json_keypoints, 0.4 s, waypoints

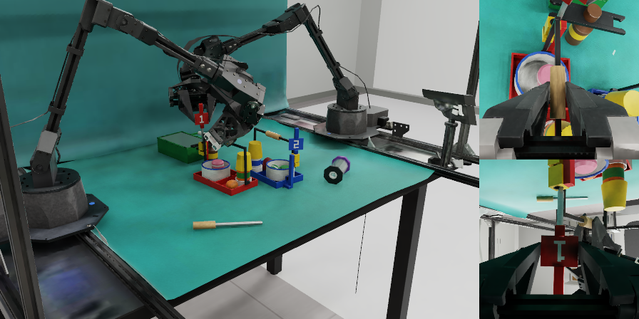R 76 45 154, -74 36 -57, -45 -89 2, 35. L -26 48 117, 73 -15 -66, 7 -95 30, 13. Camera -876 703 463, 72 -60 -35, -64 -77 0
{"right": {"points": [164.3, 1.2, 223.0, 88.3, 69.1, 154.0, 63.5, 20.0, 154.9]}, "left": {"points": [-113.4, 66.0, 196.6, -24.4, 32.0, 121.9, -26.8, 63.4, 112.0]}}

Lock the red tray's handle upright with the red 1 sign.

{"right": {"points": [163.8, 3.8, 229.0, 85.0, 66.8, 160.1, 65.2, 26.6, 160.6]}, "left": {"points": [-113.3, 66.0, 196.7, -24.9, 38.1, 119.9, -26.3, 57.1, 114.0]}}
